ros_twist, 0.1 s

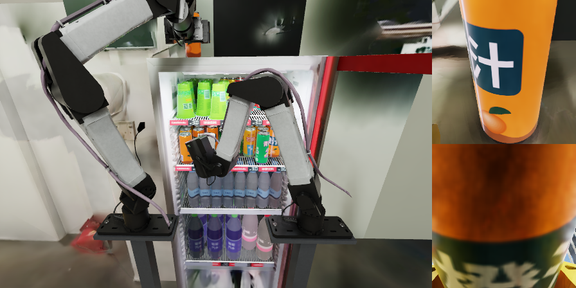R 305 54 81, 98 0 -22, 1 -100 1, 55. L 310 105 502, 98 0 -20, 0 -100 0, 80. Camera -413 -2 428, 92 3 -38, 3 -100 -1

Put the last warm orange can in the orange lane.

right_twist: {linear: {x: 0.000, y: 0.000, z: 0.000}, angular: {x: 0.00, y: 0.00, z: 0.00}}
right_gripper: {position: 0.014}
left_twist: {linear: {x: 0.000, y: 0.000, z: -0.006}, angular: {x: 0.00, y: 0.00, z: 0.00}}
left_gripper: {position: 0.080}
